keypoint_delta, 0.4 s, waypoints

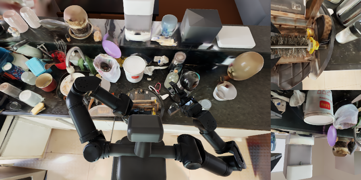R 234 827 403, -53 14 83, -9 -99 11, 65. L 64 1043 269, 50 83 25, 2 27 -96, 33. Camera 1147, 0 91 41, 100 -1 0

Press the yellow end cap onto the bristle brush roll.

R500500500501505500500496501 L500513500500491532501509469
